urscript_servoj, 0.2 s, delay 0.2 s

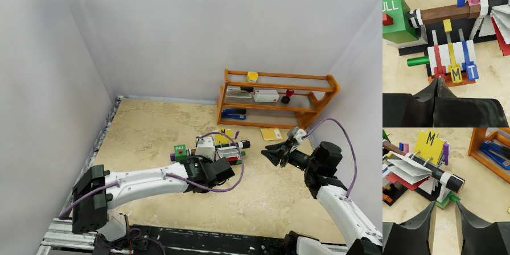R joints -7 66 35 11 -58 -17, 322 -221 198, 64 75 -18, 76 -65 -1, 27. L joints -66 92 72 -48 -44 -58, 234 39 152, 74 7 -67, 7 -100 -2, 0. Camera -83 53 819, 62 4 -79, 8 -100 2
servoj([-0.1280, 1.1508, 0.6033, 0.1929, -1.0134, -0.2969]) # right
rq_move(178) # right
servoj([-1.1473, 1.6105, 1.2597, -0.8450, -0.7680, -1.0178]) # left
rq_move(255) # left

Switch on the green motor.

servoj([-0.1280, 1.1508, 0.6033, 0.1929, -1.0121, -0.2969]) # right
rq_move(174) # right
servoj([-1.1480, 1.5929, 1.2545, -0.8386, -0.7708, -1.0190]) # left
